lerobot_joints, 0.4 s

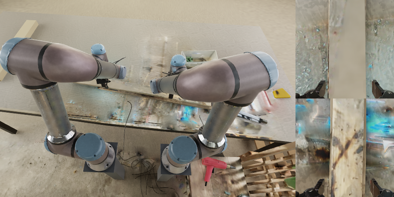R joints -71 -100 -132 -38 90 -61, 434 -202 55, 0 -1 -100, -99 17 0, 88. L joints 80 -70 121 -140 -91 -90, 510 242 47, 0 0 -100, -99 17 -1, 87. Camera -189 -41 976, 53 0 -85, 3 -100 2
{"right_j1.pos": -71.3, "right_j2.pos": -100.2, "right_j3.pos": -132.2, "right_j4.pos": -38.3, "right_j5.pos": 89.6, "right_j6.pos": -61.1, "right_grip.pos": 100, "left_j1.pos": 79.5, "left_j2.pos": -70.4, "left_j3.pos": 120.7, "left_j4.pos": -140.4, "left_j5.pos": -90.7, "left_j6.pos": -90.5, "left_grip.pos": 100}

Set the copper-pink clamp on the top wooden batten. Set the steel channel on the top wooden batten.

{"right_j1.pos": -71.4, "right_j2.pos": -97.5, "right_j3.pos": -131.0, "right_j4.pos": -42.0, "right_j5.pos": 89.6, "right_j6.pos": -61.1, "right_grip.pos": 100, "left_j1.pos": 79.5, "left_j2.pos": -71.9, "left_j3.pos": 120.1, "left_j4.pos": -138.1, "left_j5.pos": -90.7, "left_j6.pos": -90.4, "left_grip.pos": 100}
